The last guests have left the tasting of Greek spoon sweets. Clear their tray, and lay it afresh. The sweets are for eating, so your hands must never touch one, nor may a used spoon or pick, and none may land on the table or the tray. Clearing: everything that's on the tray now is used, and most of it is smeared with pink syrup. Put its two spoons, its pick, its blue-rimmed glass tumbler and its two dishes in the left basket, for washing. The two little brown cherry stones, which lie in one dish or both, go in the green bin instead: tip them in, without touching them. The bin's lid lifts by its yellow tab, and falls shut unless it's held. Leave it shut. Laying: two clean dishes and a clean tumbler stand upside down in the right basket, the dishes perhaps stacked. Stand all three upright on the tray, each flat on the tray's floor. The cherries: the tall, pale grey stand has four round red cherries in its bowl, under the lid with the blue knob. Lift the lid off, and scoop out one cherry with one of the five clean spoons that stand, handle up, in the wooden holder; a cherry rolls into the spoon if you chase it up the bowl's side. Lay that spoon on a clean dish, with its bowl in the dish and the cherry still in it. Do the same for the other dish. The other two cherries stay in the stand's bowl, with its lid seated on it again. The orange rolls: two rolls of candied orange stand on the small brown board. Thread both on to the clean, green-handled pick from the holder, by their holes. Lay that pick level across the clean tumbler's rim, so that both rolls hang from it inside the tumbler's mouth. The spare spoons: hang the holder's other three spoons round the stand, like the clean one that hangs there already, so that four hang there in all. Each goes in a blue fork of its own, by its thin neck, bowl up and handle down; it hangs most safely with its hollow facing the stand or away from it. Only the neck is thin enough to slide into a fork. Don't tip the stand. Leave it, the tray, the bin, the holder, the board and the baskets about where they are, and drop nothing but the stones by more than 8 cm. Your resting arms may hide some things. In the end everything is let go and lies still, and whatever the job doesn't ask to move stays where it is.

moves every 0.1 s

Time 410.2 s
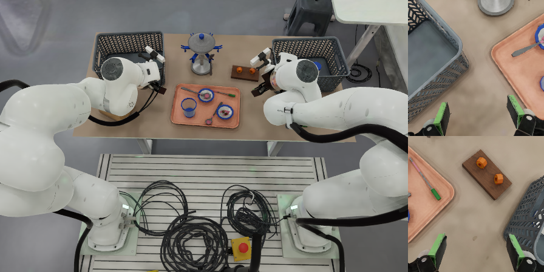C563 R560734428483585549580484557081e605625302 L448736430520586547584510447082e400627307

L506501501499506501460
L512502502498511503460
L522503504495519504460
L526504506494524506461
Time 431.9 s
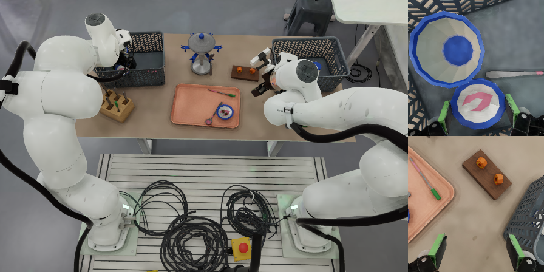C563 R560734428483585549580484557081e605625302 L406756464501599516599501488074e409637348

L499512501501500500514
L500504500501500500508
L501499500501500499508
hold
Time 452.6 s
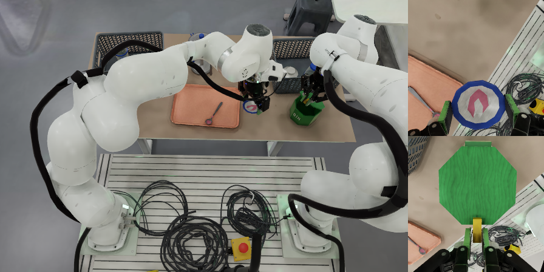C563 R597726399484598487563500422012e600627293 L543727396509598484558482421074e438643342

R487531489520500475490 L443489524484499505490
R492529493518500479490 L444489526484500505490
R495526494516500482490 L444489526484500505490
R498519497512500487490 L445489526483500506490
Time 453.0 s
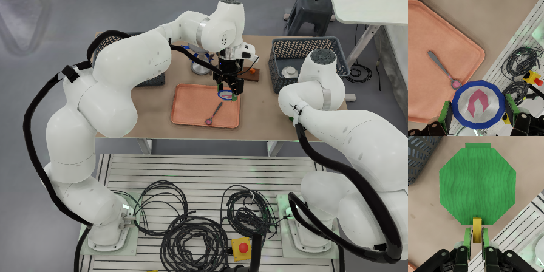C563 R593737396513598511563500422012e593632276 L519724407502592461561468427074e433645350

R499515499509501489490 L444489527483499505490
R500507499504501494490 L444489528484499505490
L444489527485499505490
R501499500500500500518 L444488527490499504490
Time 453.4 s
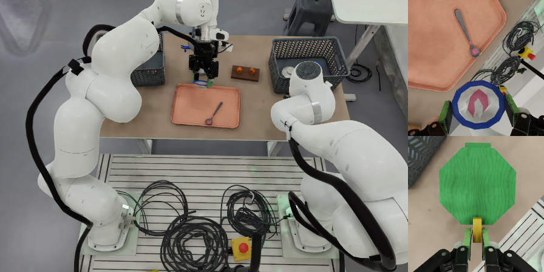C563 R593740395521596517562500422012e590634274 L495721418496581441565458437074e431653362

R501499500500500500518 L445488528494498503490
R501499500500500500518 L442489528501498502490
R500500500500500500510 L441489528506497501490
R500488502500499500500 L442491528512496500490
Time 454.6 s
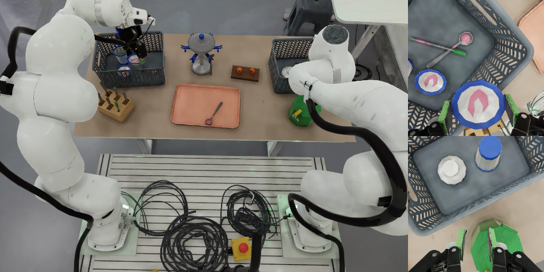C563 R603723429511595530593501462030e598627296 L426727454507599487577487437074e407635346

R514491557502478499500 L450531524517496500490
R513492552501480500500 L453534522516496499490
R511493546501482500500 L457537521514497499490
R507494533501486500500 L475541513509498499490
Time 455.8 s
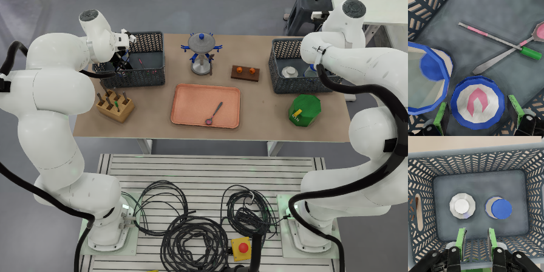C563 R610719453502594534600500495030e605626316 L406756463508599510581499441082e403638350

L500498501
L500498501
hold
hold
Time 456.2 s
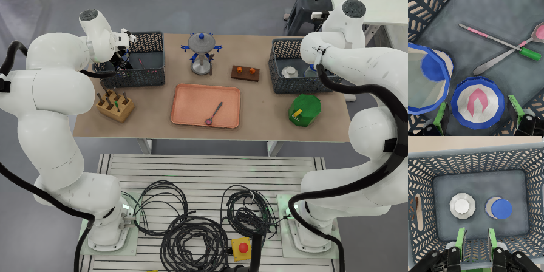C563 R610719453502594534600500495030e605626316 L406756464508599510580499441082e403637350

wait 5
L500488500
L500476500
L502456498
L503447497
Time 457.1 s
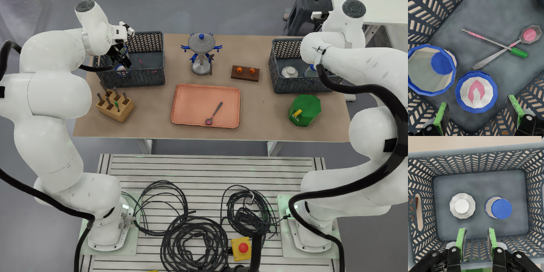C563 R610719453502594534600500495030e605626316 L407746464508599510580499440082e403635346

L516446491
L528450486
L542461479500498500500
L545466476
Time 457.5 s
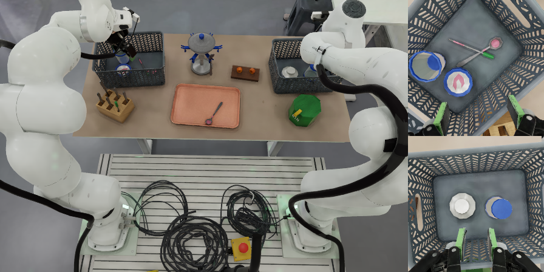C563 R610719453502594534600500495030e605626316 L419723457508599511581499442082e404631333

L549478472501498500460
L551485472501497500460
L552500471501497500460
L553509473501498500461
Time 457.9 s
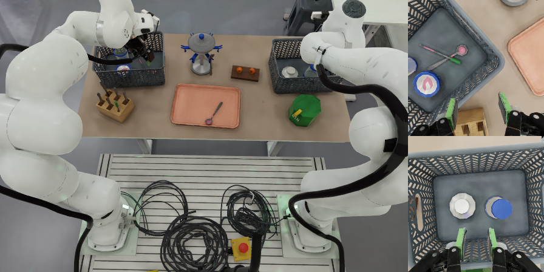C563 R610719453502594534600500495030e605626316 L441719445508599512583500444056e405628323

L552519474501498500470
L551522474501497499479
L550523474501497499489
L551522474
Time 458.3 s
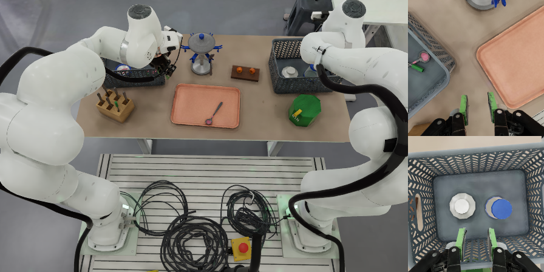C563 R610719453502594534600500495030e605626316 L462727433508599513585500447030e408628321

L551522474501498500500
L551523475
L551524475501498500500
L552523475501497499500
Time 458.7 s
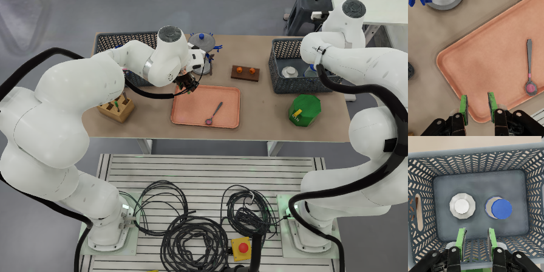C563 R610719453502594534600500495030e605626316 L484737421508599514586500449030e412629323

L552523475501497499500
L551524475
L546524479501498500500
L543523482
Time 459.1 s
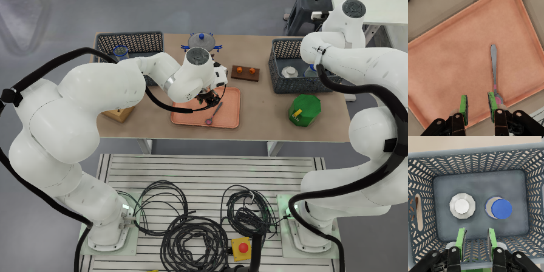C563 R610719453502594534600500495030e605626316 L503746410508599515588500452030e418631328

L528523491
L518523497500499499500
L506513502
L503504501
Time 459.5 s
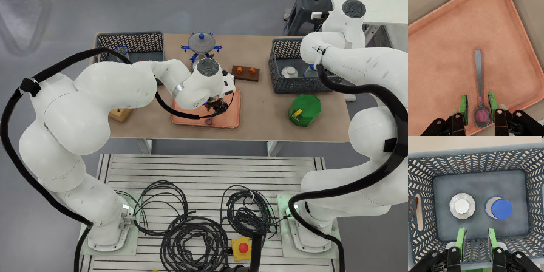C563 R610719453502594534600500495030e605626316 L510754408509599515588500453030e423633334

L501498500
hold
hold
hold
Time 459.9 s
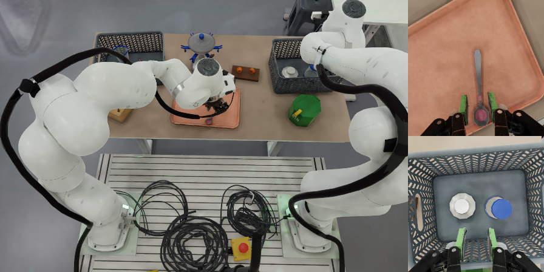C563 R610719453502594534600500495030e605626316 L510753408508599515588500453030e422633333

hold
hold
hold
R507507503496498500538 L502508500500503500500
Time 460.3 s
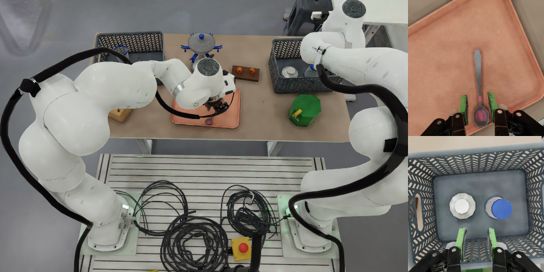C563 R610720453502594533600500495031e605626318 L510753408508599515588500452030e423633334

R513514507492497500538 L505516500500506500500
R524524513485496500536 L505520501500504500500
R528528516481495500527 L503518503
R528529516482495500518 L500507503501500500470
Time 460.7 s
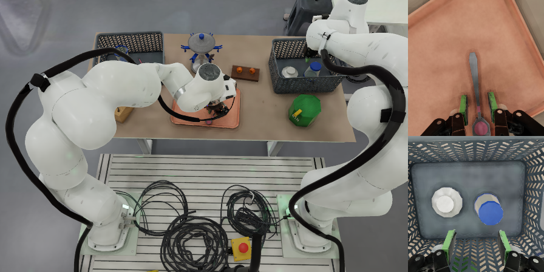C563 R620730457500599513600499501063e609630332 L511760409509599514586500449029e425635338

R524527515485496500509 L500502501501500500470
R500500500500500500500 L500500500500500500473
R500500500500500500500 L500500500500500500482
R498498494 L499500500500500500492
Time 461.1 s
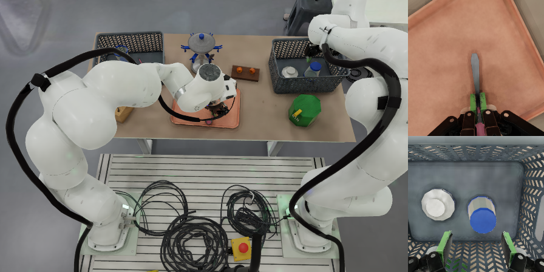C563 R623733458501600507600499503068e611632339 L512760409509599515586500449005e425635338

R506509501496499501500
R503503505
R498495497
R497497497
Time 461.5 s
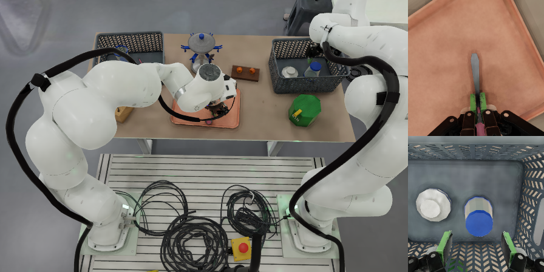C563 R624735459500600505600499504068e612634341 L511760409509599515586500449005e425635338

R498501499
hold
hold
hold
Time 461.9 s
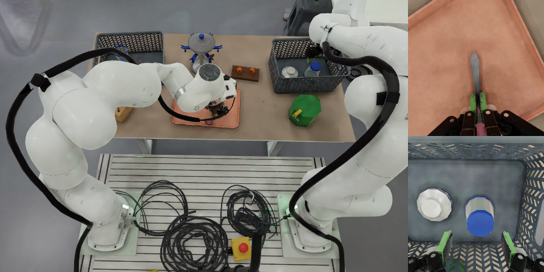C563 R624735459500600505600500504068e612634342 L511760409509598515586500449005e425635337

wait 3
R503509502498501500500 L496487503
R506519505496501500500 L492473506
R507525507496501500500 L476462518
R507522507497500500500 L463463527
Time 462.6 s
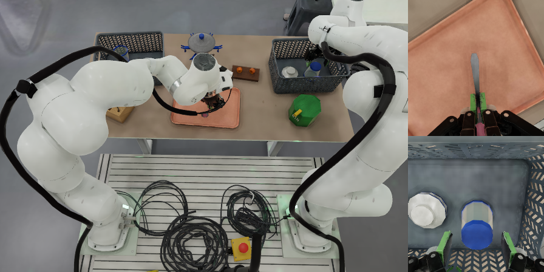C563 R626743461499600500600501503068e613637347 L505749414509598515586500449005e421632333

R503515503 L454470535
R502514501 L453472535
R501509500501500499460 L455471534
R501504500501500499460 L454470536
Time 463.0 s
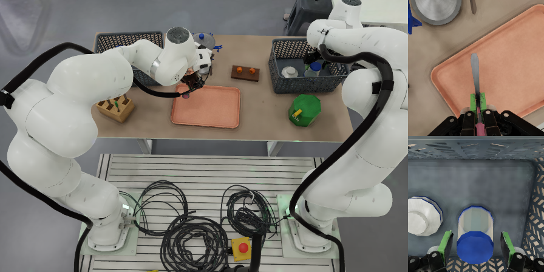C563 R626748461499600500600501503062e614638350 L485737429509598515586500449005e414630329

R501499500500500499460 L454471536
R501499499500500499460 L455471535
R501500499500500499460 L455470535
R501500500500500499460 L455470536
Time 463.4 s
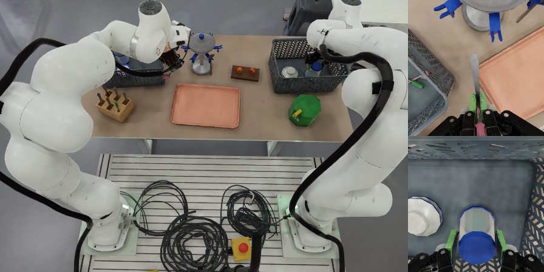C563 R626748461499600500600501503052e614638350 L465725445509598515586500449005e410630330

R500500500500500500460 L455471536
L456472537
L454476538
L453480539
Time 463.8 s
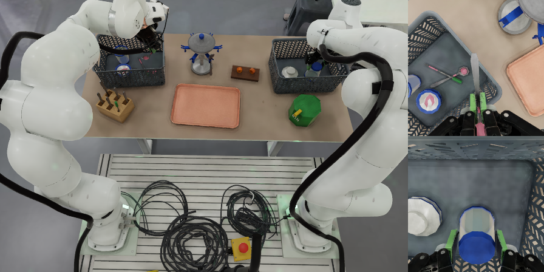C563 R626748461499600500600501503052e614638350 L445715460509598515586500449005e408631335

L464512531
L476540522
L493565510
L499565504
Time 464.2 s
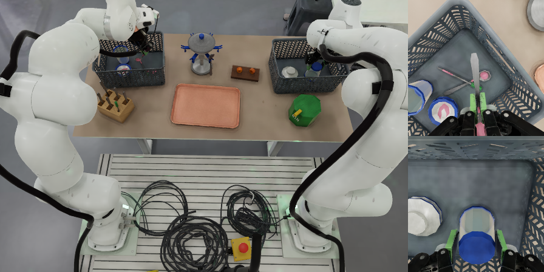C563 R626748461499600500600501503052e614638350 L436732468509599514586500449005e408635345

L501555500
L502548501
L501534502
L501526501
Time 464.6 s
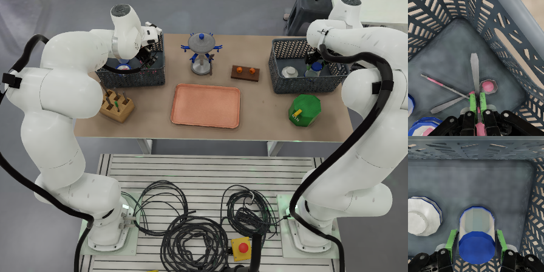C563 R626748461499600500600501503052e614638350 L436750467509599514586500449005e409638350

L501511501500500500516
L501503501500500500516
L501498502500500500515
L501499501500500500506
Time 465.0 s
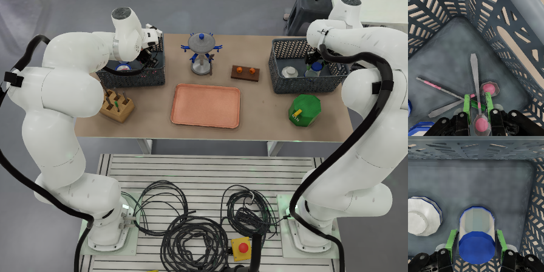C563 R626748461499600500600501503052e614638350 L436753467509599515586500449021e409639352

hold
hold
hold
hold
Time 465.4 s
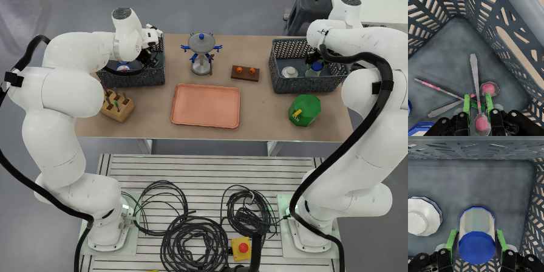C563 R626748461499600500600501503052e614638349 L436753467509599514586500449021e409639351

hold
R500486500 L500487501
R499472499 L500475501
R489452496500501505490 L504454497499499497500
R480444493500502510490 L507445494498498494500
